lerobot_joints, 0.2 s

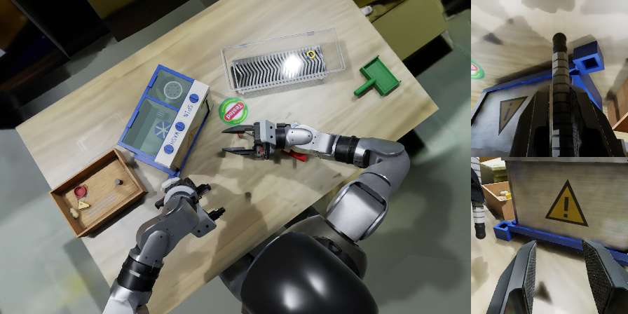R joints 3 -52 26 -6 44 -27 19, 267 -121 76, 75 66 -3, 66 -75 -1, 35. L joints -87 51 -72 -17 29 -27 -66, 269 16 91, 33 -27 -91, 28 94 -18, 13. Camera 149 -13 835, 10 -12 -99, -76 -65 0
{"right_j1.pos": 3.0, "right_j2.pos": -52.3, "right_j3.pos": 25.9, "right_j4.pos": -6.0, "right_j5.pos": 44.0, "right_j6.pos": -27.0, "right_j7.pos": 18.9, "right_grip.pos": 42, "left_j1.pos": -87.2, "left_j2.pos": 51.1, "left_j3.pos": -72.4, "left_j4.pos": -16.9, "left_j5.pos": 29.4, "left_j6.pos": -27.3, "left_j7.pos": -65.7, "left_grip.pos": 15}

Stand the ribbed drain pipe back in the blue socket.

{"right_j1.pos": 3.0, "right_j2.pos": -52.3, "right_j3.pos": 25.9, "right_j4.pos": -6.0, "right_j5.pos": 44.0, "right_j6.pos": -27.0, "right_j7.pos": 18.9, "right_grip.pos": 44, "left_j1.pos": -88.1, "left_j2.pos": 52.9, "left_j3.pos": -72.1, "left_j4.pos": -17.0, "left_j5.pos": 35.2, "left_j6.pos": -30.7, "left_j7.pos": -63.1, "left_grip.pos": 0}
